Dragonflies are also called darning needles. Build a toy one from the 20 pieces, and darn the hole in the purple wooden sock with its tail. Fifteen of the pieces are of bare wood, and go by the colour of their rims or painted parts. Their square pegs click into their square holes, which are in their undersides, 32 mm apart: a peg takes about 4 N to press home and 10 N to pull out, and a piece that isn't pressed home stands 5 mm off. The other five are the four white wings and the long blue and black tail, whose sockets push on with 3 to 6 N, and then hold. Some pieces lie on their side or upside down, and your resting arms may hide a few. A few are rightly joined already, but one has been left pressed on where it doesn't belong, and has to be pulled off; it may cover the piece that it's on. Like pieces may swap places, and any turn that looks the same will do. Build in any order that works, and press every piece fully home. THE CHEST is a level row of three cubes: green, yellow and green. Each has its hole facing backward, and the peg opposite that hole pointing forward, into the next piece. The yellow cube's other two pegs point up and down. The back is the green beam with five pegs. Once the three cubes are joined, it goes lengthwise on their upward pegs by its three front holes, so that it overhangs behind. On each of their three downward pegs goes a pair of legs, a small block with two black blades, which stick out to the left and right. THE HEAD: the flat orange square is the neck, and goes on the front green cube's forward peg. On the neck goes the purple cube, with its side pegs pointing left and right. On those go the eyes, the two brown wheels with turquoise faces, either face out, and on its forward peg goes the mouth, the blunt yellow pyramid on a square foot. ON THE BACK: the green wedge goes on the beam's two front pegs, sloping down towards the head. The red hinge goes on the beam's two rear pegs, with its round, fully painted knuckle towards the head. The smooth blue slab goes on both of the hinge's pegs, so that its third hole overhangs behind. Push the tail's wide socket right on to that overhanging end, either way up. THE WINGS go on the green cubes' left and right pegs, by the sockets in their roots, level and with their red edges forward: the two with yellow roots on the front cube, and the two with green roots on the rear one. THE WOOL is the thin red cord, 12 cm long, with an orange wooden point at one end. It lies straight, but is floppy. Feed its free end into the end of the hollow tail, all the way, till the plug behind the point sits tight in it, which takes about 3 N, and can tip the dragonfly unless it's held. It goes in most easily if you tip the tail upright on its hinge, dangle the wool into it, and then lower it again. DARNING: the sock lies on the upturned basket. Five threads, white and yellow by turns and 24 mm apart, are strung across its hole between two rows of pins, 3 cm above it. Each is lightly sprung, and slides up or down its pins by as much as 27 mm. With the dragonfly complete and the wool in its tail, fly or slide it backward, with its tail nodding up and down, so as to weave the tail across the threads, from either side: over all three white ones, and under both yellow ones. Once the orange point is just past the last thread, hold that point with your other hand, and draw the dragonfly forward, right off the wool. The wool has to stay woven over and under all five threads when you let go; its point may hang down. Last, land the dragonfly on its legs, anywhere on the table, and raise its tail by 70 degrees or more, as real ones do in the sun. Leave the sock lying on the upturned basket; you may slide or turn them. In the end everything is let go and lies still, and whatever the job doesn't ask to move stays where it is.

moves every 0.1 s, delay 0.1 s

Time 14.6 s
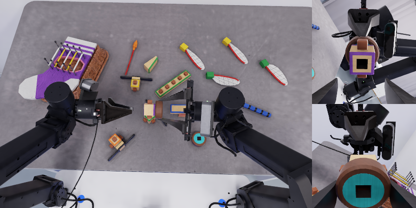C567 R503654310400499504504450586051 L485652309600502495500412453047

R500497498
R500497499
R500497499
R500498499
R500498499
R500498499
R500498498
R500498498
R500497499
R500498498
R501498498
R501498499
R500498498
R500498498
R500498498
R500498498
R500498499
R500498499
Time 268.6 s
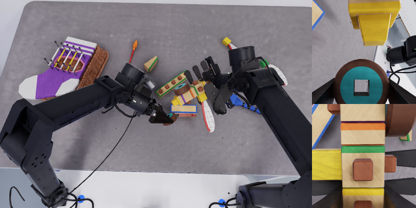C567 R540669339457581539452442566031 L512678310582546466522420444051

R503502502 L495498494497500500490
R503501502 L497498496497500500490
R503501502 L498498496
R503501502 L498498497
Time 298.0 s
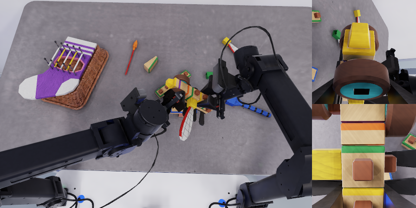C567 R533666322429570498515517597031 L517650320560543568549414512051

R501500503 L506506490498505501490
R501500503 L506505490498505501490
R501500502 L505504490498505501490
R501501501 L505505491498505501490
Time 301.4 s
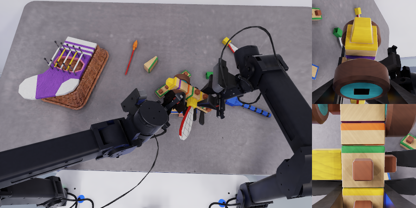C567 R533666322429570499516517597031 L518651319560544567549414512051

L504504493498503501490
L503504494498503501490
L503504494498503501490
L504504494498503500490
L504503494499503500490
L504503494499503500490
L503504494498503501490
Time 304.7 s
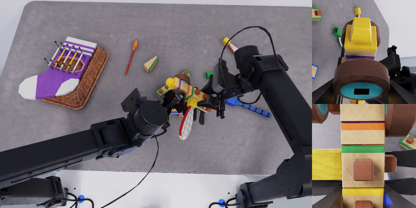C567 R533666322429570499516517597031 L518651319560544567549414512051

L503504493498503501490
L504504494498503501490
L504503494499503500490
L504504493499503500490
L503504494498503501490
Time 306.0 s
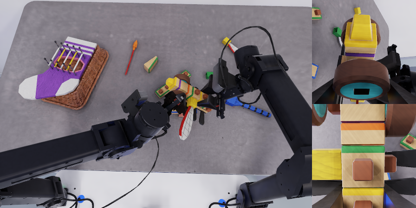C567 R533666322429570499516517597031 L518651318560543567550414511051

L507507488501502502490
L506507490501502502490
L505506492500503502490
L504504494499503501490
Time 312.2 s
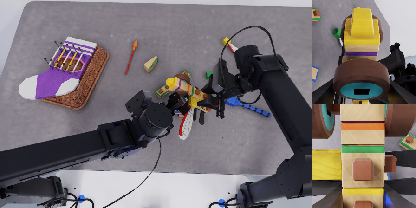C567 R533666322429570500516517597031 L520653319560543567552415509051

L500499493
L500499493499501499490
L499499493
L499500493
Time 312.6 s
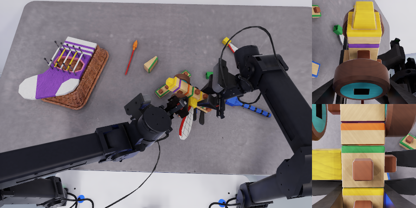C567 R533666322429570500516517597031 L520653317561543567551415508051

L499501496
L499501498
hold
hold
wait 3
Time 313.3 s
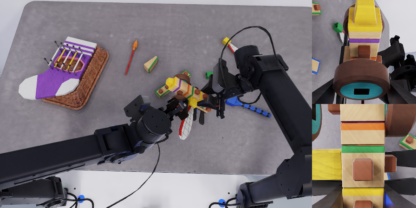C567 R533666322429570500516517597031 L520653316561543566551415508051

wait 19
L500500501
L499499501501498500490
L498498502502497500490
L498497503503496500490
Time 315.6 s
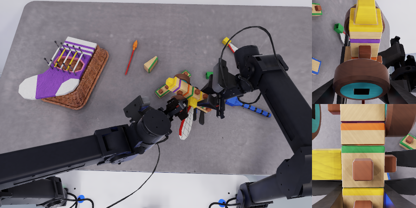C567 R533666322429570500516517597031 L519653316560543568551415509051

L499497503502497500490
L500499502
hold
hold
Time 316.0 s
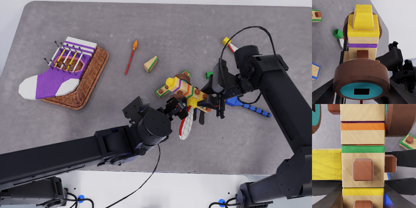C567 R533666322429570500516517597031 L519652316558542570551414508051

hold
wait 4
L501499500
L502499500499501499490
L502500503
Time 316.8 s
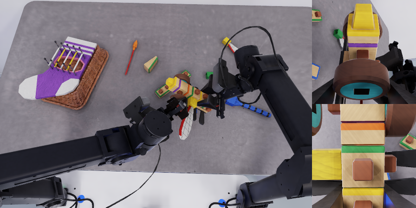C567 R533666322429570500516517597031 L519652316558541570551414509051

L502501504
L501502506
L501501507
L502501507
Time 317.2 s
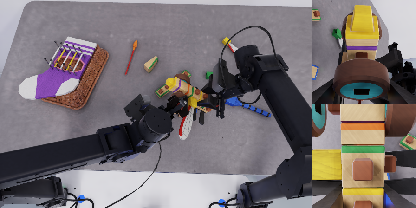C567 R533666322429570500516517597031 L519653319558542570550414509051

L502501505
L502501503
L501501503
L500501504500500501490
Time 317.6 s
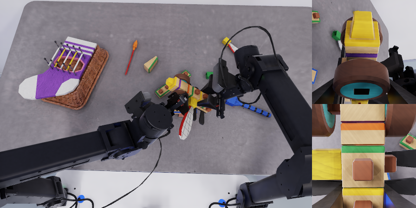C567 R533666322429570500516517597031 L520653320558542569550414509051

L500501503
hold
hold
hold
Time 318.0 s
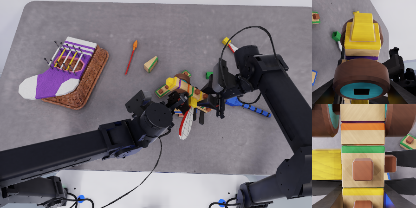C567 R533666322429570500516517597031 L520653321558542570550414510051

R500500499 L500500504500501500490
R499499497 L500500506
R499499497499499500490 L501500505
R498499495 L499499505501500499490
R496498493499497502490 L498499506501498499490
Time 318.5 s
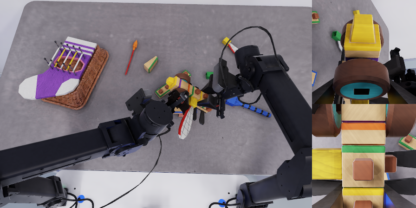C567 R533666322429571500517517597031 L520653322559542569550414509051

R495498492499496502490 L497499507
R495497490498496503490 L495499508501497500490
R494496489498496503490 L495499509501496500490
R493496488498495503490 L493499510502495500490
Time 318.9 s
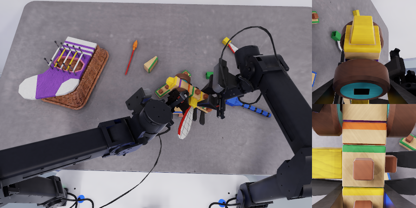C567 R533666322429571500516517597031 L520653322559542568550414509051

R492495487498495504490 L492499511502494500490
R492495486497495504490 L491499513502494500490
R492494485497494505490 L490499514503493500490
R491493484497494505490 L489499515503492500490
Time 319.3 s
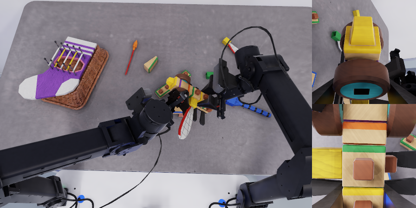C567 R533666322429571500516516597031 L520653322560542568550414509051

R490493482496494505490 L487498517503491500490
R489492481496493506490 L486498518503490500490
R489492479496493506490 L485498519503490501490
R500500500500500500490 L500500500500500500490
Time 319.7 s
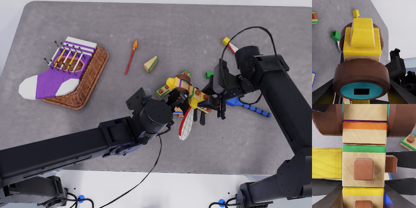C567 R534666322429571499515516598031 L521653322560542568550414509051

hold
R499500498
R498499498
R498499498 L499500501500499500515
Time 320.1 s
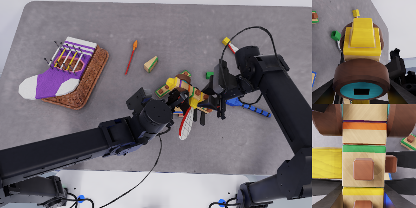C567 R533666322429571499515516597031 L521653322560542568550414509052

R498500498 L499500501500499500515
R498500498 L499500501500500500511
hold
hold
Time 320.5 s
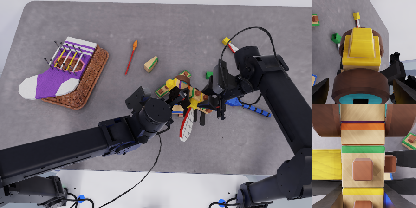C567 R533666321429571499515517598031 L520653323559542569550414509064

L501501498
L502501498
L498498495
L495496491
L491494486
L489494484
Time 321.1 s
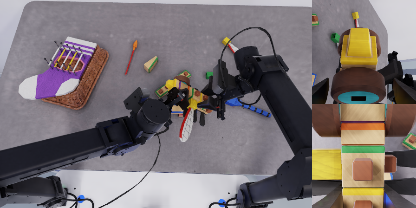C567 R533666321429571499514516598031 L518651321560541569550414508064

L489495486
L491497488
L487496494499499501500
L482495498498498502500
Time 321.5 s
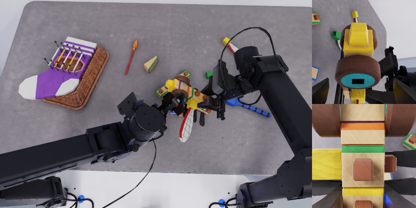C567 R533666321429571498514516598031 L514648317559542569550414509064

R497503497500503498490 L470490502497497503500
R493506493499506495490 L460487503496497504500
R488512490498513490490 L458483503496497503500
R485518488497519487490 L460485502496498504500
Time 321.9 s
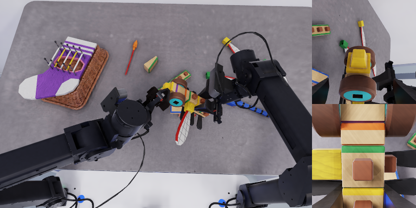C567 R528669315434575502522518596031 L499642319554545571552416515064

R481522486497524484490 L467490500496499504500
R479524486497528482490 L473493499496500504500
R479526487496529481490 L483497499497500503500
R479526489495530481490 L489498498
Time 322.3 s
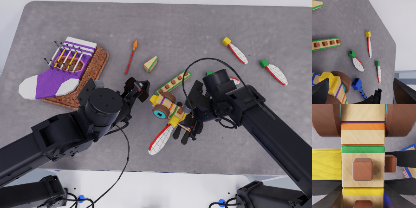C567 R518678305454588510551517585031 L490639321551550570554418519064

R479526489497531481490 L495500497
R479527488500532480490 L498499498
R481531493503528484490 L499500498
R484535499505524487490 L499500498
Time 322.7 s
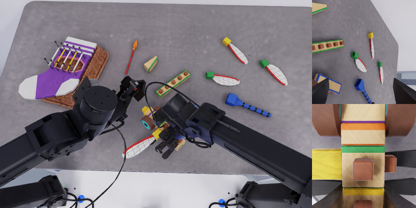C567 R509688297476596513573509567031 L489638320551550570554418519064

R491532508506516492490 L500500498
R497528512507510496490 L500500498
R500518514507506499490 L499500498
R500512513507504499490
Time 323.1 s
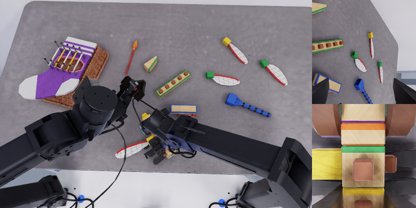C567 R506700296485598515581504558031 L489638320551550570554418519064

R500505513506503499490 L500500498
R501501512506503499490 L500500498
R502500511506502499490
R502500511506502498490
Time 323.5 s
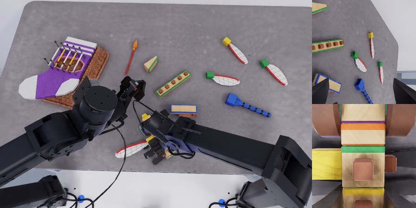C567 R506701297484597516582504558031 L489638320551550570555418519064

R502500511506502498490
R502500511505503498490
R502500511505503498490
R502500510505503498490
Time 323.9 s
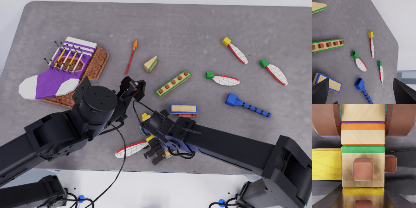C567 R506701297484597516582504558031 L489638320551550570555418519064

R502500510505502498490
R502500510505502498490
R502500510505502498490
R503500510505503498490
R502500510505503498490
R502499509505502499490
R502499508504502499490
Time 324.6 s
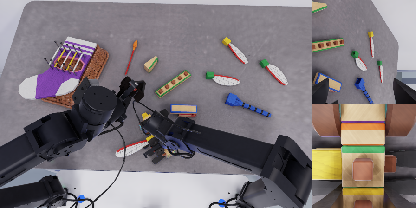C567 R506701297485597518582503557031 L489638320551550570555418519064

R502499508504502499490
R502499508504502499490
R502499507504502499490
R502499507504502499490
R502499508504502499490
R502499508504501499490
R502499508504501499490
R502499507504502499490
R502499507504502499490
R502499507504502499490
R502499507504502499490
R502499507504501499490
R502499507504501499490
R502499507504502499490
R502499508504502499490
R502499508504502499490
R502499507504502499490
R502499507504502499490
R502499508504501499490
R502499507504501499490
R502499507504502499490
R502499508504502499490
R502499508504502499490
R502499507504502499490
R502499507504502499490
R502499507504501499490
R502499508504501499490
R502499507504502499490
R502499507504502499490
R502499507504502499490
R502499508504501499490
R502499508504501499490
R502499507504502499490
R502499507504502499490
R502499508504502499490
R502499508504502499490
R502499507504502499490
R502499507504502499490
R502499507504501499490
R502499508504501499490
R503499510505502499490
R504499513506504498490
R505499516508504498490
R505499514507504498490
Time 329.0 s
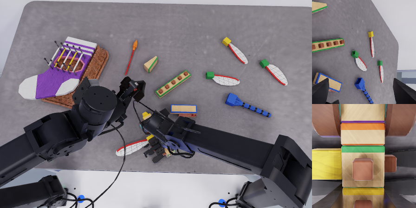C567 R506701299486597520583501556031 L489638320551550570555418519064

R503499511505503499490
R503499509504502499490
R502498508504502499490
R502498508504502499490
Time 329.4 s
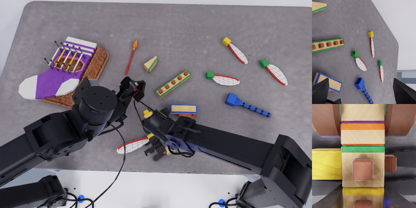C567 R507701300486597521583500555031 L489638320551550570555418519064

R502499508504502499490
R502499508504502499490
R502498508504502499490
R502498508504502499490
R502499507504502499490
R502499508504502499490
R502498508504502499490
R502498508504502499490
R502499508504502499490
R502499508504502499490
R502498508504502499490
R502498508504502499490
R502499508504502499490
R502499508504502499490
R502498508504502499490
R502498508504502499490
R502499508504502499490
R502499508504502499490
R502498508504502499490
R502498508504502499490
R502499508504502499490
R502498508504502499490
R502500508504502499490
R502500508504502499490
R502500508504502499490
R502500507504502499490
R502506507504502499490
R502507506503501499490
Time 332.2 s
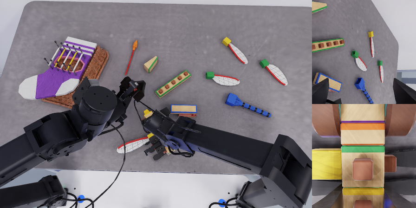C567 R507702300486596523584499555031 L489638320551550570555418519064

R501506505503501499490
R501504505503501499490
R501504505503501499490
R501503505503501499490
R501502505503501499490
R502502505502501499490
R500500500500500500490
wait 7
R500500501500500500515
R500500500500500500515
